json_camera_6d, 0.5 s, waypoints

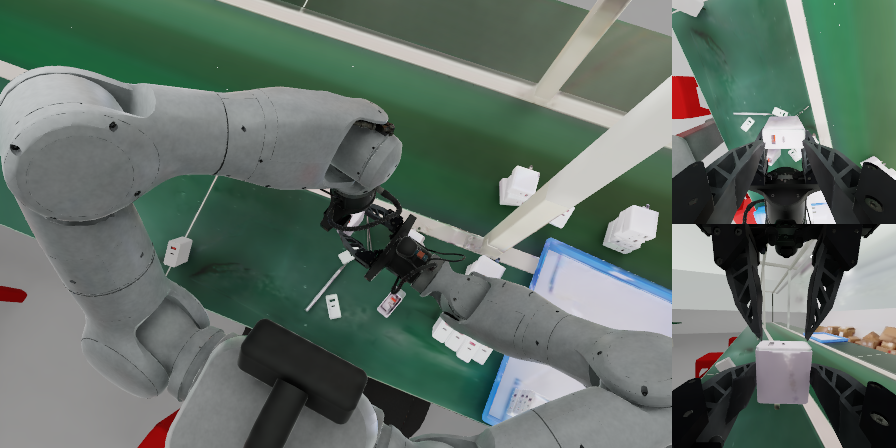R 32 -4 859, -80 -58 17, 60 -76 24, 55. L 29 -21 811, 1 31 95, 62 -75 23, 45. Camera 1014, 0 -30 -95
{"right": {"position": [0.032, -0.004, 0.859], "rotation": [0.010, -0.298, -0.955, 0.601, -0.761, 0.244], "gripper": 0.055}, "left": {"position": [0.029, -0.021, 0.811], "rotation": [-0.786, -0.586, 0.198, 0.618, -0.750, 0.234], "gripper": 0.045}}

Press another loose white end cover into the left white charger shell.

{"right": {"position": [0.032, -0.004, 0.859], "rotation": [0.010, -0.300, -0.954, 0.600, -0.762, 0.245], "gripper": 0.015}, "left": {"position": [0.029, -0.019, 0.818], "rotation": [-0.786, -0.586, 0.198, 0.618, -0.752, 0.229], "gripper": 0.027}}
